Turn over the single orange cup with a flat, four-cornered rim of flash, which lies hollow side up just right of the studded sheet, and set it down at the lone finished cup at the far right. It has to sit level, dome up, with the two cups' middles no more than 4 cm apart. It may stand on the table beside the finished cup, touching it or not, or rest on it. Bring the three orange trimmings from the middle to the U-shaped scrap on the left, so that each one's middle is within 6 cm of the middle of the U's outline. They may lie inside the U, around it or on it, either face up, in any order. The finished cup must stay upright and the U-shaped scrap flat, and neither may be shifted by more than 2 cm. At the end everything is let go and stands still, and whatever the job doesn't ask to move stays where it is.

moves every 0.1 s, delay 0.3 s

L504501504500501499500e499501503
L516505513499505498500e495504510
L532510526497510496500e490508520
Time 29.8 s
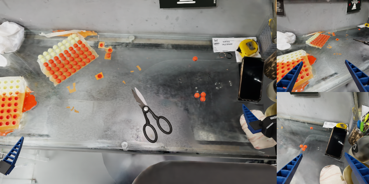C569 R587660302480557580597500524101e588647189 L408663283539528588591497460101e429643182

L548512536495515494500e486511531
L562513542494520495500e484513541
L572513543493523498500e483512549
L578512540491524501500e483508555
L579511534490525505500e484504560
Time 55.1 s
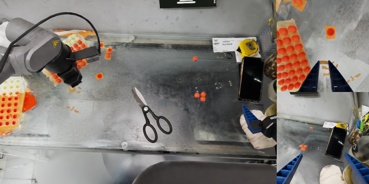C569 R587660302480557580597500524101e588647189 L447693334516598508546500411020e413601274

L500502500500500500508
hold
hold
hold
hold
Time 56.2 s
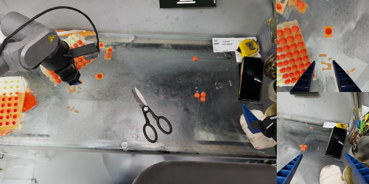C569 R587660302480557580597500524101e588647189 L447685334515599508546500411042e412598274

hold
L517507506502499497500e505505503
L552519515506498490500e516516509
L561522514505498488500e519519510
L532512504502499494500e511510505
L505503501
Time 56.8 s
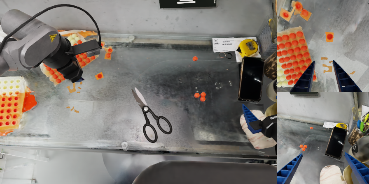C569 R587660302480557580597500524101e588647189 L453686337519597512547501412042e412598274

hold
hold
hold
hold
L500506500500500500493
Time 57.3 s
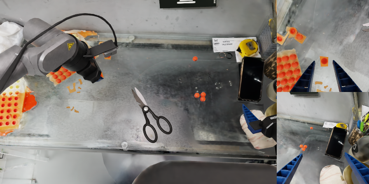C569 R587660302480557580597500524101e588647189 L465690339527595515549500413042e416602276

L501512499500500500493
L501510498
L501507499499500500495
L501506500
L502505499500500500492
L501503499500500500494
L501501499500500500481
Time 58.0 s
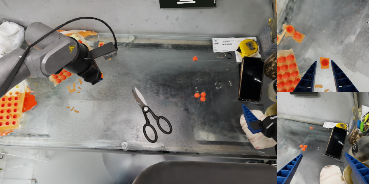C569 R587660302480557580597500524101e588647189 L464694339527595515549500413033e417604276

L502501500500501499484
L501500500500501499491
hold
hold
hold
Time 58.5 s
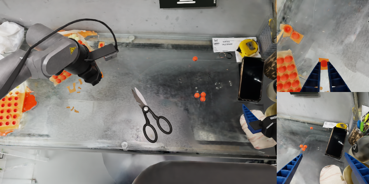C569 R587660302480557580597500524101e588647189 L465695339527595515548501412015e417604276

L501478500500500500506
L501455500
L501465504
L501488503
hold
hold
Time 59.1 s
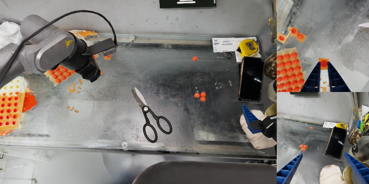C569 R587660302480557580597500524101e588647189 L465685339527595515549500413015e415600276

L502500497498499499500e501501500
L510502492495495495500e502504500
L522504486490489490500e503508500
L532505479485485486500e505513500
L540502474481482483500e505516500
L547498471476478480500e506519499
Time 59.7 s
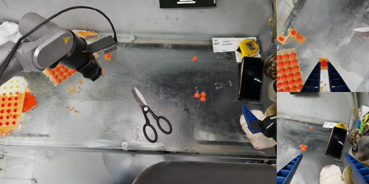C569 R587660302480557580597500524101e588647189 L468685336531594512553493416015e415600276

L552492471472476478500e507522498
L553484473469475477500e507524496
L552476477465475475500e508525495
L548469483463476474500e509526494
L542464490462477475500e508525492
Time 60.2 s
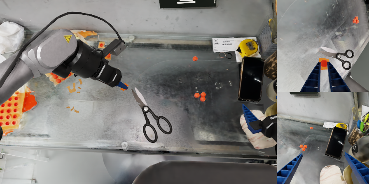C569 R587660302480557580597500524101e588647189 L492683322562578492568441456015e418609275

L534460497462479475500e508524491
L525459505463482475500e508523490
L515460511465484476500e508522490
L507464515468486478500e507519490
L500470516473489480500e506516491
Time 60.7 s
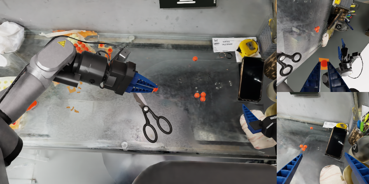C569 R587660302480557580597500524101e588647189 L514664316594531485534413536015e422622271

L497477515478492484500e506513492
L495484513484494488500e504510494
L496490508492496492500e502506496
L498496503497498497500e501502498
L500498501
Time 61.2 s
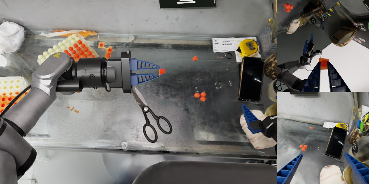C569 R587660302480557580597500524101e588647189 L517648323600492500495440579015e426631267

hold
L499500502
L499500502
hold
hold
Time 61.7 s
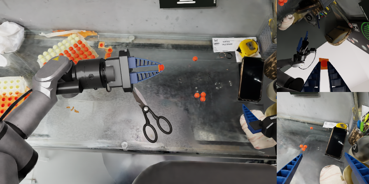C569 R587660302480557580597500524101e588647189 L516646324599487503490444582015e426632266

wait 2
R491500505500499504500e499502504
R466500517501495516500e497508516
R434497531502490530500e493513530
R410488539502487539500e490516542
R397477539500484543500e487515550
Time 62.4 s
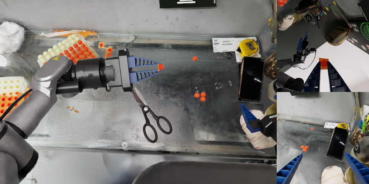C569 R583660304475556579596506526101e588647192 L516646324599487503490444582015e426632266

R396469532497482542500e485512553
R406466523494483537500e485507549
R426469514494485528500e488503540
R455480507496490516500e492501525
R483492503498497506500e496500510
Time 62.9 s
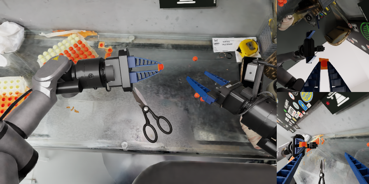C569 R541652320431524568565561545101e583654211 L516646324599487503490444582015e426632266

R496498501
hold
hold
hold
hold
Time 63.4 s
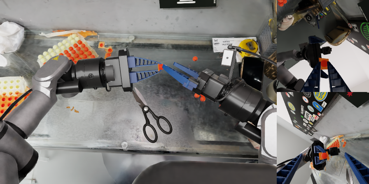C569 R520643324418508556540579547101e579654222 L516646324599487503490444582015e426632266

R498502500500500500460
R497503500500500500460
R496503500500500500460
R496504500500500500465e511497499
R496504500500500500478e514496499
R496506499500499499492
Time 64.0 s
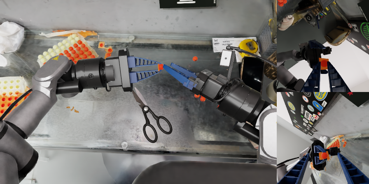C569 R520644324418507556539579547061e579654222 L516646324599487503490444582015e426632266

R496504499
R496503500
R497502501
R497502501500500500493e508497501
R496502501500500500493e509497501
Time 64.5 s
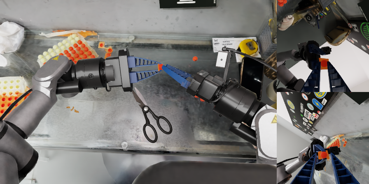C569 R517645323417507556539578548033e582654221 L516646324599487503490444582015e426632266

R495504500
R497501500
R499500501500500500484
R500499501500500500484
R500499501500500500492
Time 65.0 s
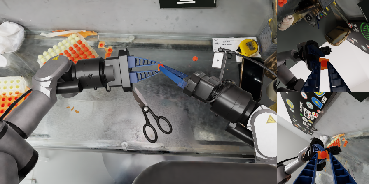C569 R516646324417507556539579548027e583653221 L516646324599487503490444582015e426632266

hold
hold
hold
R500500500500500500506
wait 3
L499500499500500500531
L498501500500500500531
R502499500 L496502501500500500520
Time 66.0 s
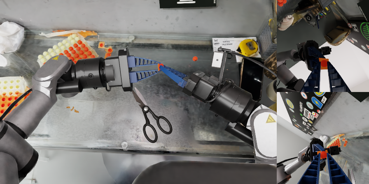C569 R515646324417507556539579548015e583653222 L516646324599487503490444582015e426632266

R504499499 L496502501
R505498499 L497500501
R504499499 L496500501
R504499499 L496501501
R505499498e508497499 L496501501
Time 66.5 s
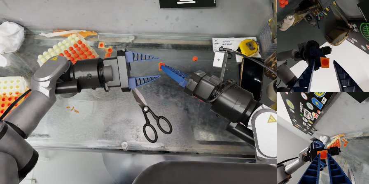C569 R516646324418507556539579548015e584653222 L515646324599487503490444582045e426632266

R505499498e508497498 L496500501
R504501498 L496500502
R504500499 L496500502
R505499499 L496500502
R504499499 L497499501
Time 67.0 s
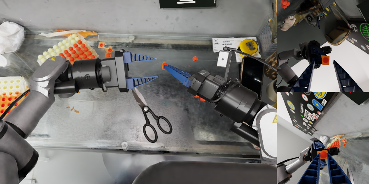C569 R518645324417507556539579548015e586652221 L513647324599487503491444582045e426632266

R502500499 L498498502
L499498501
L499498501
L499498501
L499498501
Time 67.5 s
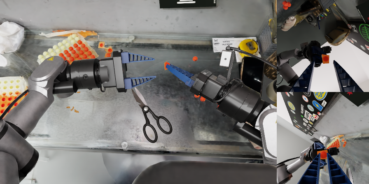C569 R520644323418507556539579548015e587652221 L512648324599487503491444582045e426632267

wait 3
R499505501500499498500e501499502
R495517504499498492500e502498510
R492534509497496485500e503496521
R493546514496494478500e504493530
R501556519496494472500e505489537
R512558523496495468500e505485541
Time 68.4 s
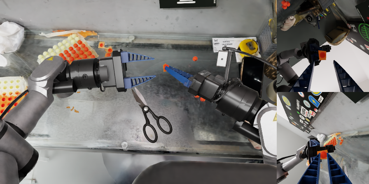C569 R519650324417515554545576547015e588651224 L511648325599487503490444582045e426632266

R526557527496496465500e505481542
R541549531497498464500e504478542
R554538533498501465500e503477538
R559525533499503467500e502477534
R557512530500504472500e501479528
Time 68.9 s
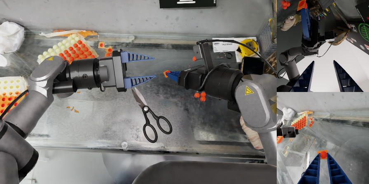C569 R527681335436563545577545546015e590644242 L511648325599487503490444582045e426632266

R546502524501504478500e500483521
R529499515500503487500e500489513
R510498506500500495500e500495506
R502499502
hold
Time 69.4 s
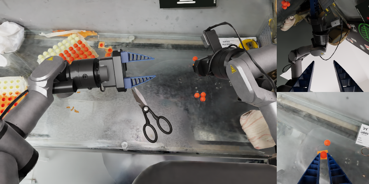C569 R555691349477586546592503540015e591635256 L511648325599487503490444582045e426632266

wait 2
R500502500
R500504500
R499505500
R499506499
R499506499
R500507499
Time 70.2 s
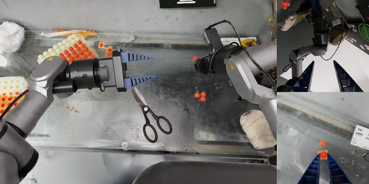C569 R556691350480586546592500540015e591634257 L511648325599487503490444582045e426632266

R500507499
R500504499
R499503499
R499504499
R499505499e503498500
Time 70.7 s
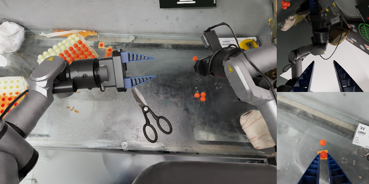C569 R556693350480586546592500540015e591635256 L511648325599487503490444582045e426632266

R500505499e503497500
R501503501
R500502501
R500503501
R499504500
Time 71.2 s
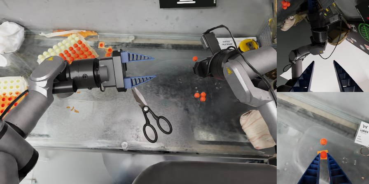C569 R556695349480587546592500540015e592634256 L511648325599487503490444582045e426632266

R499504500
R500500500
hold
hold
hold
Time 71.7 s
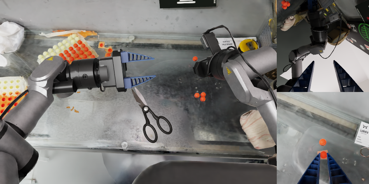C569 R556696350480586546592500540015e591634256 L511648325599487503490444582045e426632266

R500501500500500500516
R500500500500500500516
R500479500500500500520
R500458500500500500512
R503446496502500500505
R508448486
R507471490e520486496
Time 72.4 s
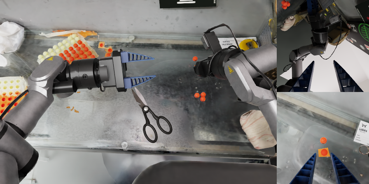C569 R556691348480587545592500540037e593633257 L511648325599487503490444582045e426632266

R503492498e511491499
hold
R498498501
R499498501
hold
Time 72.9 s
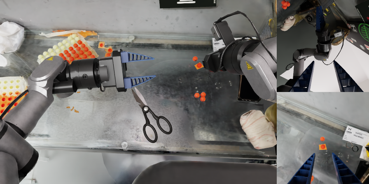C569 R559676345480587546592500540040e600627257 L511648325599487503490444582045e426632266

hold
hold
hold
hold
hold
